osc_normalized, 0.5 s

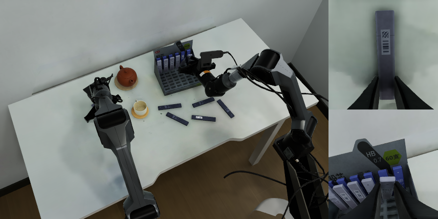R 505 -147 111, 97 -7 -25, -12 -97 -22, 17. L 470 272 13, 17 4 -99, 25 -97 0, 17. Camera -250 365 1123, 48 -25 -84, -46 -89 0

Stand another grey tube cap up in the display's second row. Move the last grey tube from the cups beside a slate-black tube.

[-0.036, 0.003, -0.065, -0.025, 0.045, 0.008, 0.96, -0.002, 0.002, 0.000, 0.000, 0.000, 0.000, 0.82]
